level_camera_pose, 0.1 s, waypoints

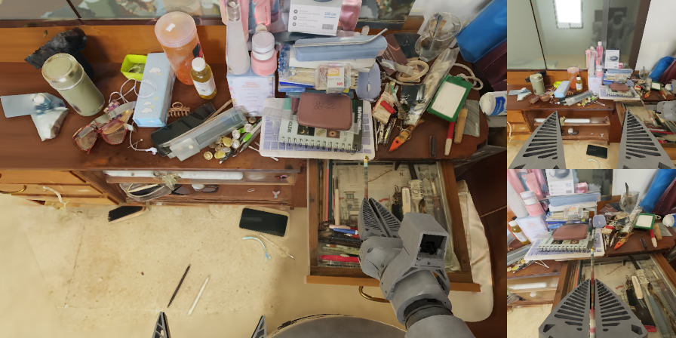R 195 607 171, -1 63 78, 99 12 -8, 5. L -76 448 -28, 3 37 93, 100 -1 -3, 119. Camera 717, -5 92 38, 100 5 0
R549652293499563578599512492005 L481612243503537593600499497119

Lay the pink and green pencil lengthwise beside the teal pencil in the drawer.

R541655290497565576599513493000
